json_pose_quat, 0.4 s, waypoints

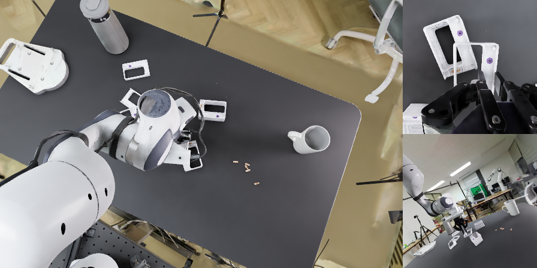R 493 -5 81, -5 -4 -100, -40 92 -1, 21. Camera 400 -163 964, 18 9 -98, 47 -88 0
{"arm": {"position": [0.493, -0.005, 0.081], "rotation": [0.027, 0.202, -0.979, 0.013], "gripper": 0.021}}

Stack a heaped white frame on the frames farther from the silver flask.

{"arm": {"position": [0.475, -0.041, 0.087], "rotation": [0.006, 0.313, -0.950, 0.007], "gripper": 0.001}}
